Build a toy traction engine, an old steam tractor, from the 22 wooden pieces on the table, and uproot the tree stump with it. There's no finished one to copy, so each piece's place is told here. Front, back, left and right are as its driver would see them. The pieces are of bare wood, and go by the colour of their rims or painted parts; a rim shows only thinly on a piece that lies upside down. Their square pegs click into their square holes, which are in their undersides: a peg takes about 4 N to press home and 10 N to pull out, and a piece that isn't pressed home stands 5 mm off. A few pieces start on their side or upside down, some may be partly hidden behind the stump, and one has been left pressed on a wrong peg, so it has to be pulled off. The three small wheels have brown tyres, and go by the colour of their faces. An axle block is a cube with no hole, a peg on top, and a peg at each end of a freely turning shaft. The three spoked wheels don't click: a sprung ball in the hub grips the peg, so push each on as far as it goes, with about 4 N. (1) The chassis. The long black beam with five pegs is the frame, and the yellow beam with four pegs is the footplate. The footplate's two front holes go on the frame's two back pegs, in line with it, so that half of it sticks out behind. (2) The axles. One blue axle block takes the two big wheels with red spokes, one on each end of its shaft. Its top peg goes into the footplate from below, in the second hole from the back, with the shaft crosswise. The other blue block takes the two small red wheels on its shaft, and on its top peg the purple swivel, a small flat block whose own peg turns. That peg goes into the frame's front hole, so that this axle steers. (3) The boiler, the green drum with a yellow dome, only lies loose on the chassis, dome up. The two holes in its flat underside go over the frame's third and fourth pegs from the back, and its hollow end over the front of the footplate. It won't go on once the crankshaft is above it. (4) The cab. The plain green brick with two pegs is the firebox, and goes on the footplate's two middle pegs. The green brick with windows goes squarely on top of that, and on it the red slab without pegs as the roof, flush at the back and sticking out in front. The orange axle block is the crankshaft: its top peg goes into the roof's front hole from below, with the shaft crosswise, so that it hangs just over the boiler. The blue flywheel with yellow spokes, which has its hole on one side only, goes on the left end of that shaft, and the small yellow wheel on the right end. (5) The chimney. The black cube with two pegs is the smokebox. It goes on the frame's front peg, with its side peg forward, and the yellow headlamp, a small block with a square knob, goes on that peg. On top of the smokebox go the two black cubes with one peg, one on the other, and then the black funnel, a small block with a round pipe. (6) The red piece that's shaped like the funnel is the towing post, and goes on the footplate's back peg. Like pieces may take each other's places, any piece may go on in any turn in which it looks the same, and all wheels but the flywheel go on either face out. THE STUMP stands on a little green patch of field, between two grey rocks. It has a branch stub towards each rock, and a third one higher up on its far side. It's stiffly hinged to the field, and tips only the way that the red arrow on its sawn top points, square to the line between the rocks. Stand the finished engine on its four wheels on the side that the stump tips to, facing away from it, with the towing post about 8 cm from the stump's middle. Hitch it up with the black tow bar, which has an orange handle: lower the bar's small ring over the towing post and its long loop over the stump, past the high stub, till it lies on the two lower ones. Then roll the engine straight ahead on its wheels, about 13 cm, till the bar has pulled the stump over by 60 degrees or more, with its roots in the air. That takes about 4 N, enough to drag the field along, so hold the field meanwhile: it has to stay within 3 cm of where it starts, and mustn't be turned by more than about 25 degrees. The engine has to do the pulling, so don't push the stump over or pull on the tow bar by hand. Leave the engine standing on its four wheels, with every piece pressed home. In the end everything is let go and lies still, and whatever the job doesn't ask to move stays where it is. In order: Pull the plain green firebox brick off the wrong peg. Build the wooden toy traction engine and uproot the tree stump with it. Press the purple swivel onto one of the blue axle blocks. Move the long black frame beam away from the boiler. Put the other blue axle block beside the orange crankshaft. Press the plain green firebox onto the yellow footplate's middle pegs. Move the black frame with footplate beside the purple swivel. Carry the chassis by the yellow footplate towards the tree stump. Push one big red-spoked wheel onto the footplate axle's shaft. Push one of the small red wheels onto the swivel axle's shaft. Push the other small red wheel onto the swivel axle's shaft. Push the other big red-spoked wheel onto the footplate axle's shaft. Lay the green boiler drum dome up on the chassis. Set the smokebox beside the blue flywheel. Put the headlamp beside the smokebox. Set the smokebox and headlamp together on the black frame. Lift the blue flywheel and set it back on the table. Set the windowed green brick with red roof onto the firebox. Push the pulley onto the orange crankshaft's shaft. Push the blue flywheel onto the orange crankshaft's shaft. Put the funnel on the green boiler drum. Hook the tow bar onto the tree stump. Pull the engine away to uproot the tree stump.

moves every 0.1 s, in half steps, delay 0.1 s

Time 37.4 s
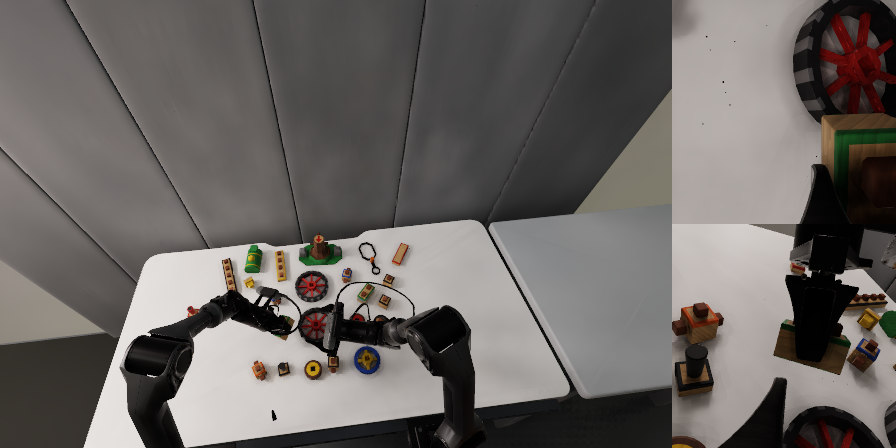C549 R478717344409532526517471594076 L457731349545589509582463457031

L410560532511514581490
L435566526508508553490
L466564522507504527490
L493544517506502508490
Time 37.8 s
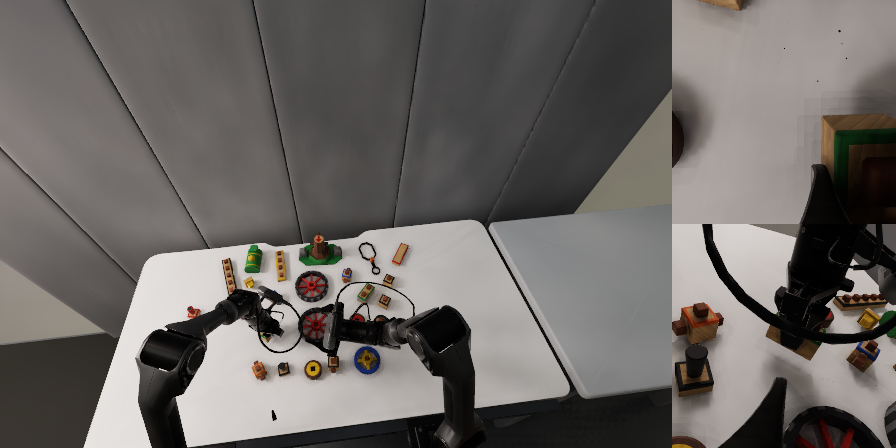C549 R478717344409532526517471594076 L444741351508599510586498450031

L504530512
L505518507
L503510505
L503508505
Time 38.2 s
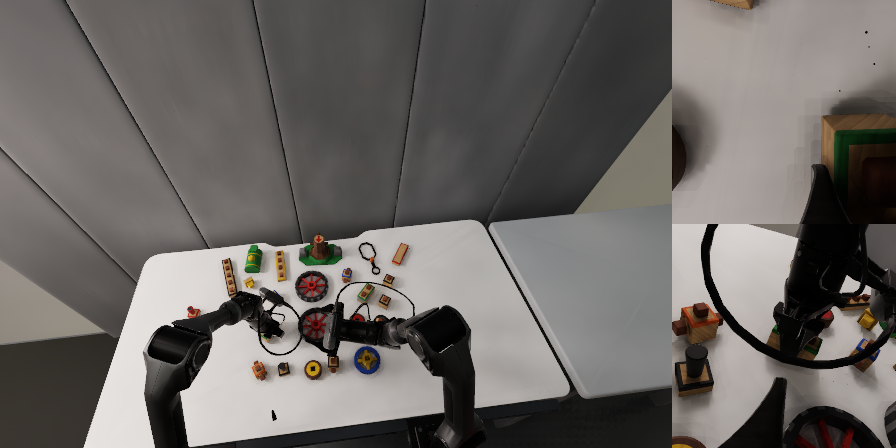C549 R478717344409532526517471594076 L443745353507599511586500449031

L502508503
L504508502
L504508502
L504506502500500500515
L503504500500500500515
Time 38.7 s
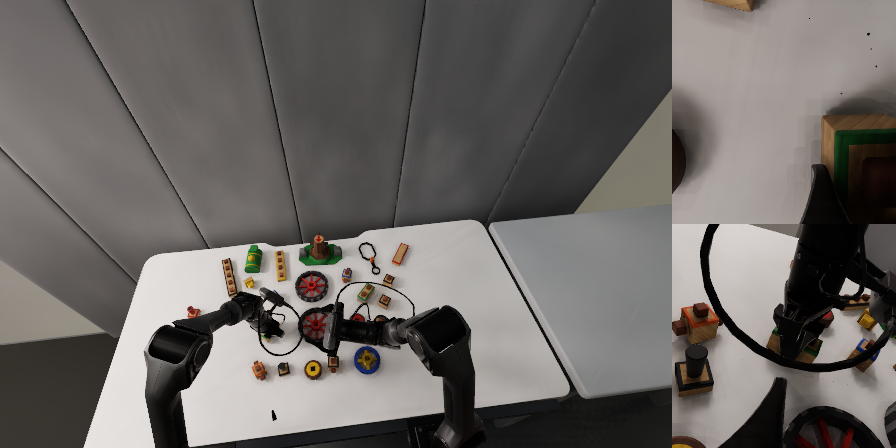C549 R478717344409532526517471594076 L444745353506599511586500449032

L501502502500500500512
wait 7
L500480497
L497462492
L497452492
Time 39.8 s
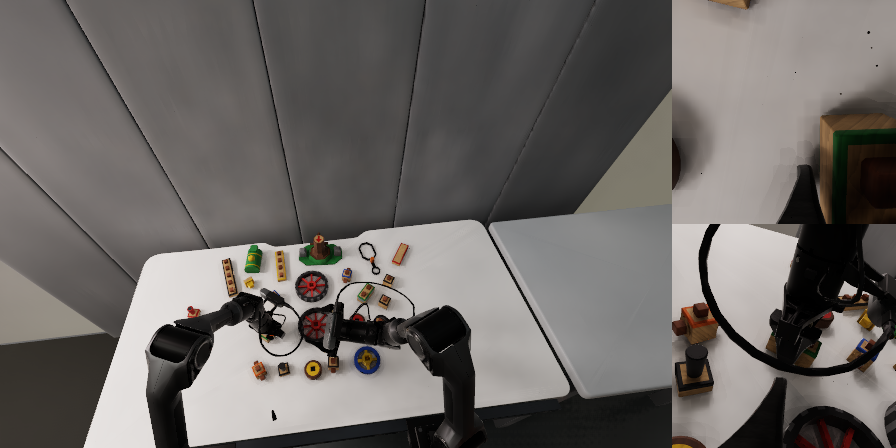C549 R478717344409532526517471594076 L444745353507599511586500449044

L496448491
L497462490
L497472492
L495474496500500500508
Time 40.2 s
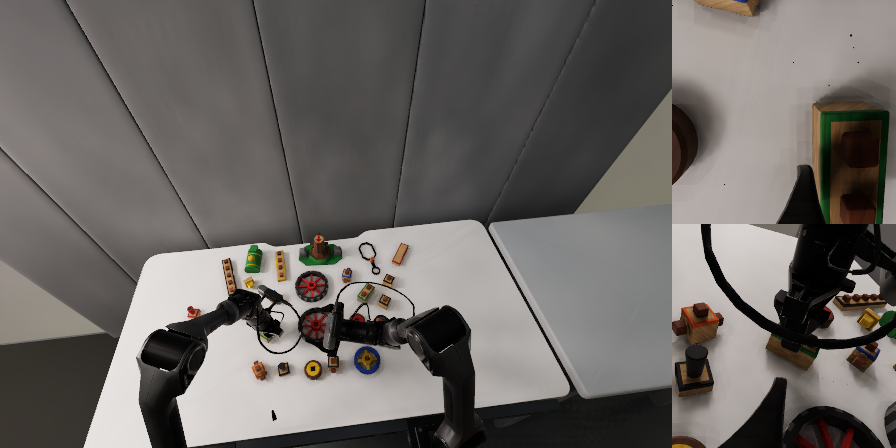C549 R478717344409532526517471594076 L444740352506599512586500449044

L493474497500498500508
L480456500504496499500
L470438502509494499500
L443422509517488500500
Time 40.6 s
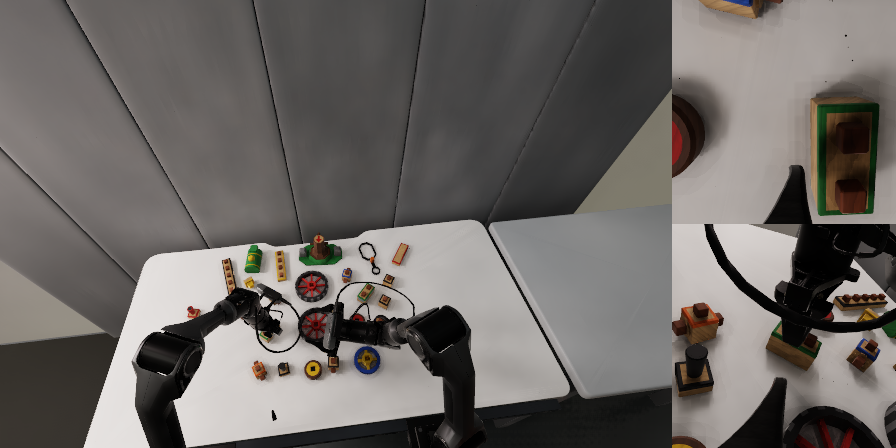C549 R478717344409532526517471594076 L443736352507599513586501450052

L418418509523484501500
L395430508530478504500
L385440511532476504500
L378458516539472507500
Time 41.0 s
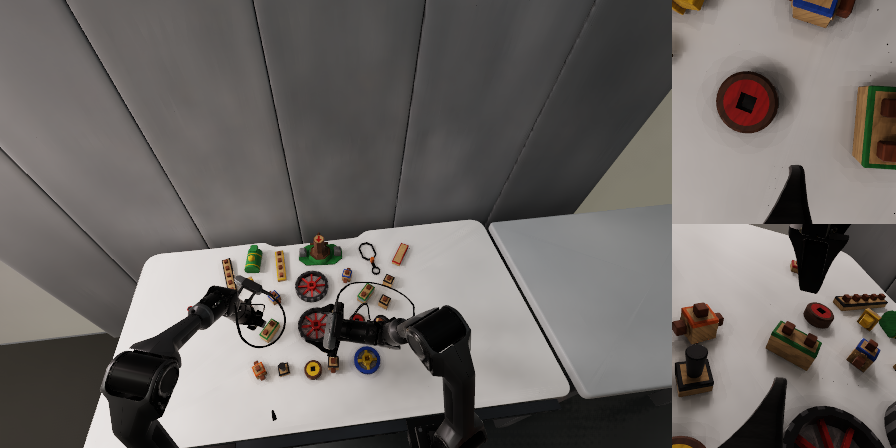C549 R478717344409532526517471594076 L430724354504596527591507459052

L376468519543470509500
L386482520547472508500
L398490519549476507500
L420498515544486500500
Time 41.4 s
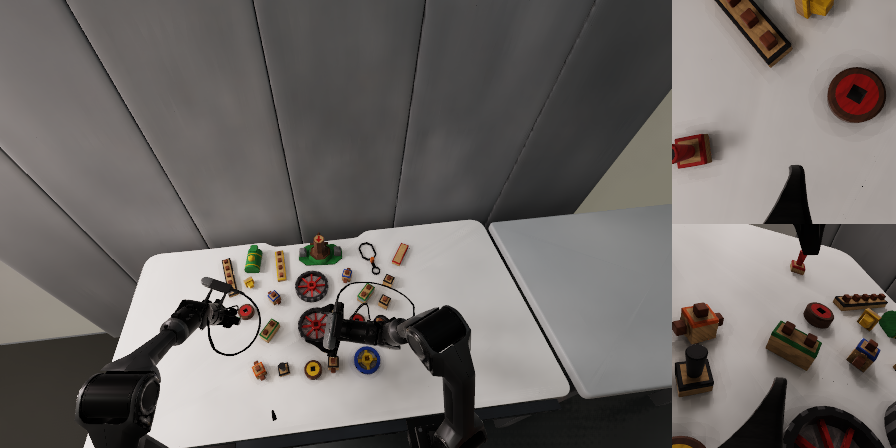C549 R478717344409532526517471594076 L411720357494588548595519477052

L437500511540494494500
L445496512533500494500
L457498506521502488500
L452506505516506481500
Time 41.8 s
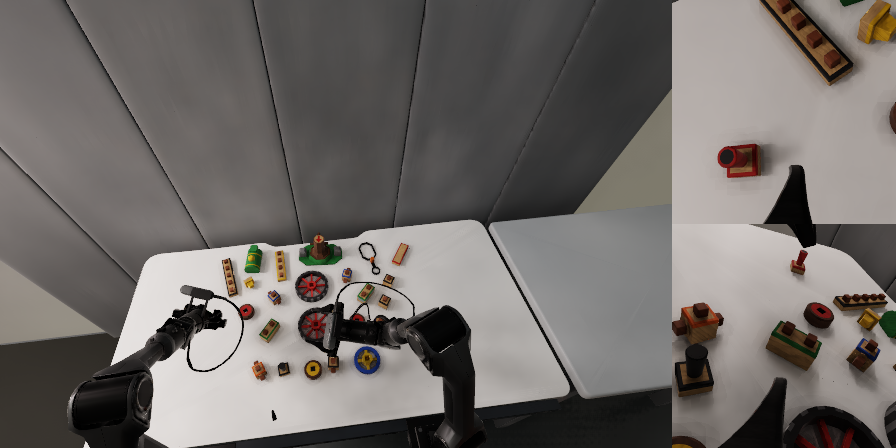C549 R478717344409532526517471594076 L400721360492576565597522486052

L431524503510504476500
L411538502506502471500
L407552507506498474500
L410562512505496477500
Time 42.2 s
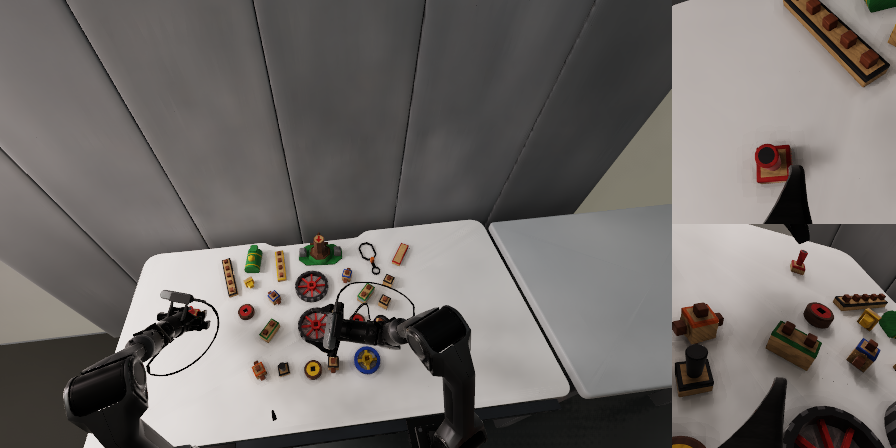C549 R478717344409532526517471594076 L387725361502572569598511486052

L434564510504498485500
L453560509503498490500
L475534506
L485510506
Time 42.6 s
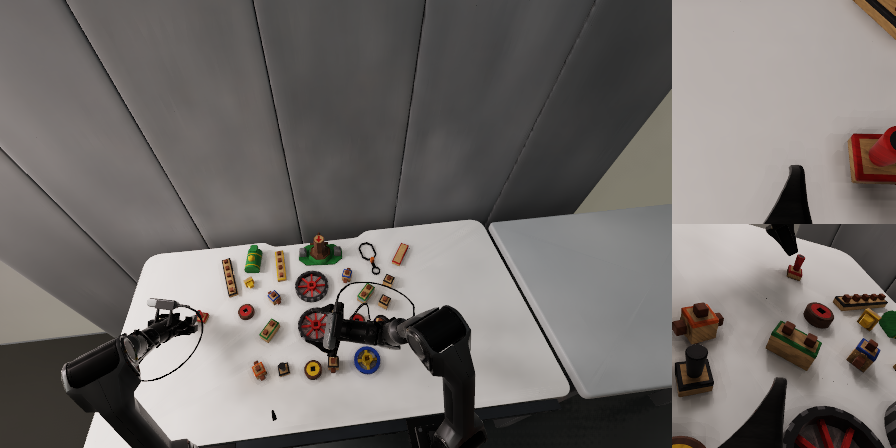C549 R478717344409532526517471594076 L378737362508572569599501488052

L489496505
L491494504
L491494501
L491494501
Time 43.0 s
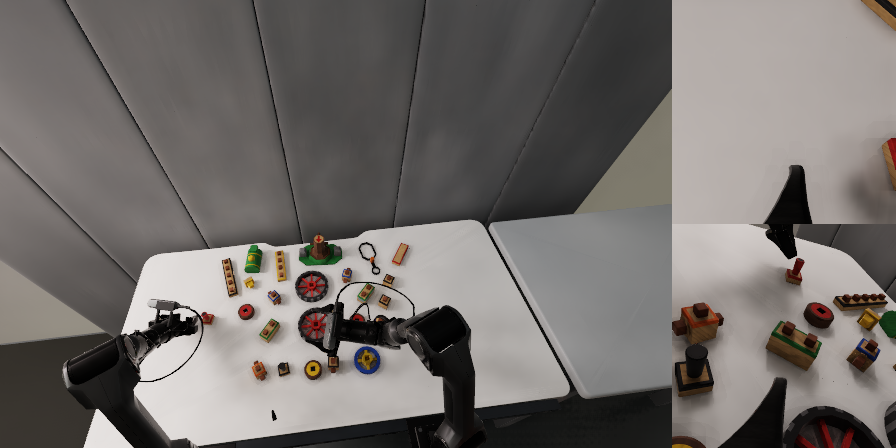C549 R478717344409532526517471594076 L377738362508571570599501487052

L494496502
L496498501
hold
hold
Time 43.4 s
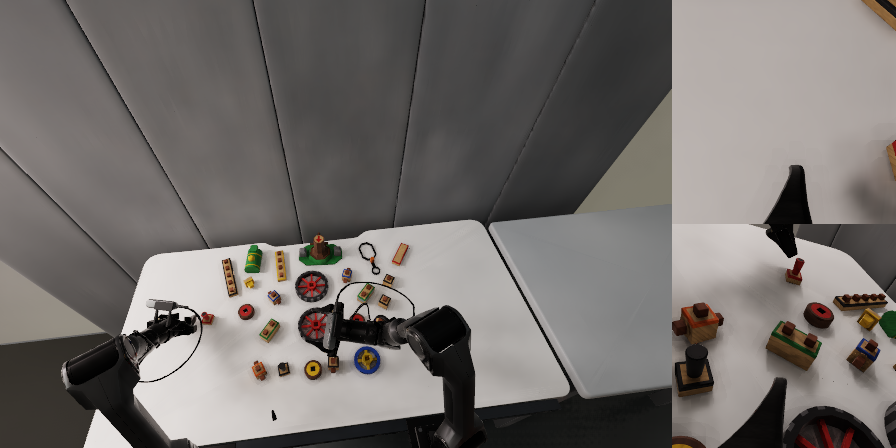C549 R478717344409532526517471594076 L376737362508571570599501488052

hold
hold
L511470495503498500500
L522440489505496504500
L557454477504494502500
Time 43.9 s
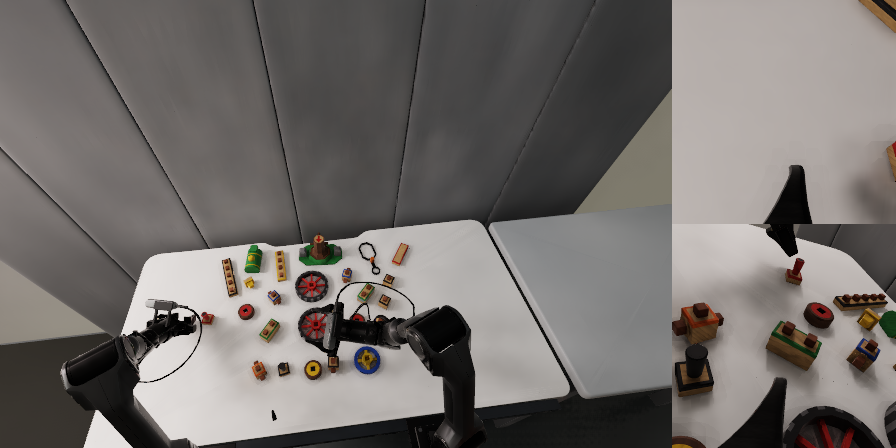C549 R478717344409532526517471594076 L376735362507570571599502489052

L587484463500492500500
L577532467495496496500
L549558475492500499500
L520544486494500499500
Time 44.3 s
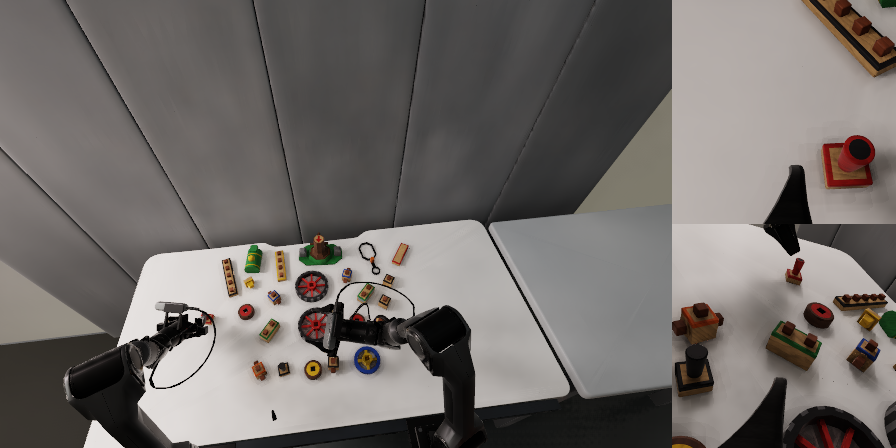C549 R478717344409532526517471594076 L387733359505569573600501491052

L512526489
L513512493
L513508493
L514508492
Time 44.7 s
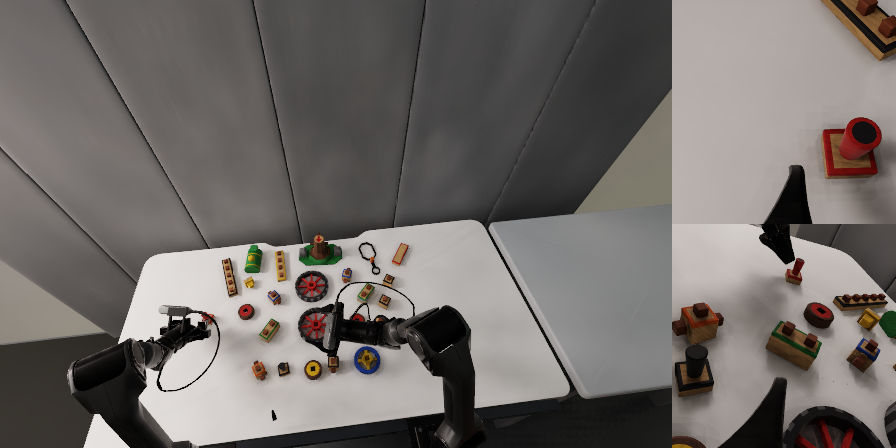C549 R478717344409532526517471594076 L388736358505569572600502492052

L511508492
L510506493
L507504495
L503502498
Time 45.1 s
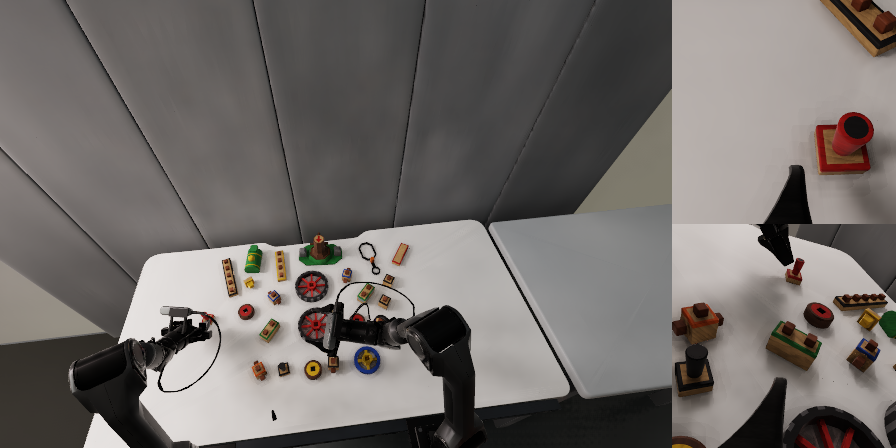C549 R478717344409532526517471594076 L389737357505570571600501492052

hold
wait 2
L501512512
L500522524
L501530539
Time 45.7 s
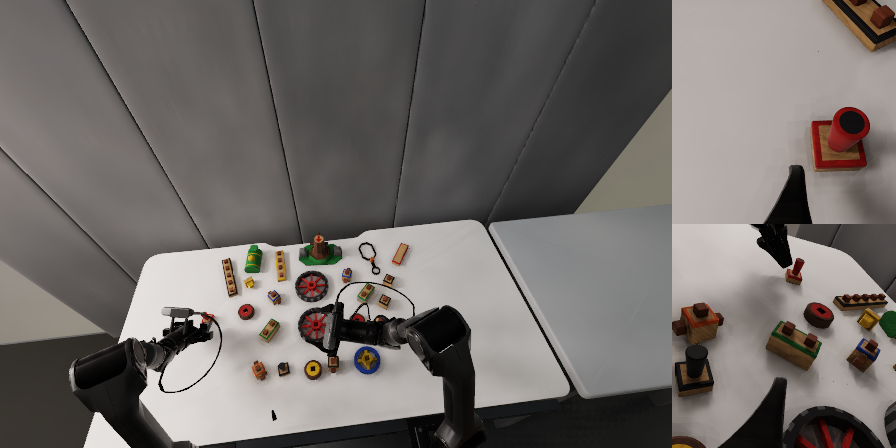C549 R478717344409532526517471594076 L390739357506571570600500491052

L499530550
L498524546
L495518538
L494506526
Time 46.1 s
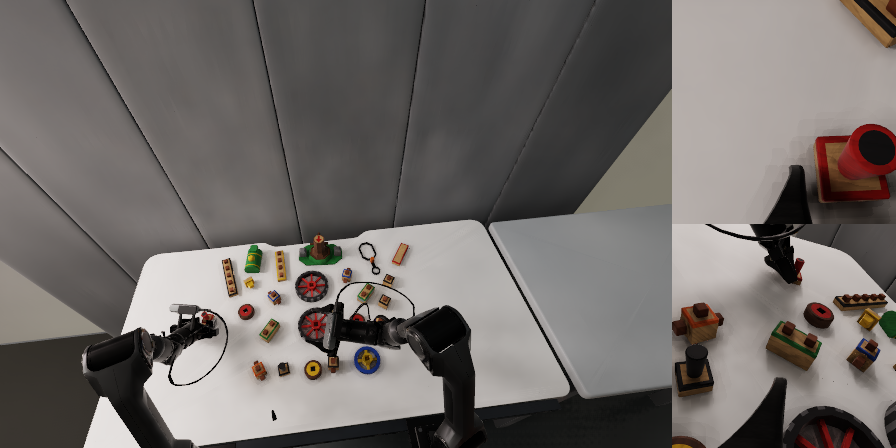C549 R478717344409532526517471594076 L391745363507571570600500491052

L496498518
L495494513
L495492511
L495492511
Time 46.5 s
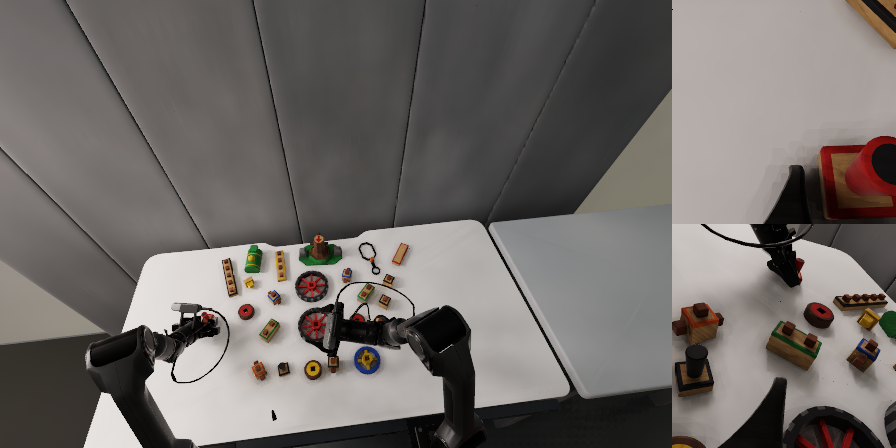C549 R478717344409532526517471594076 L391746364506571570600500491052

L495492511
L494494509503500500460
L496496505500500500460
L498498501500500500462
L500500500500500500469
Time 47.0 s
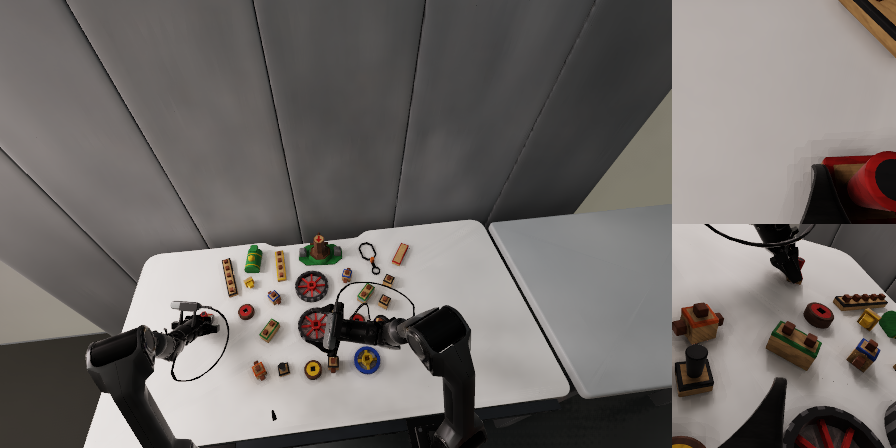C549 R478717344409532526517471594076 L390745366506570571600500491031

L499500498500500500470
L499502498500500500470
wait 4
L499484498
L495466496
L520428510500496500490
L541396527500492500490
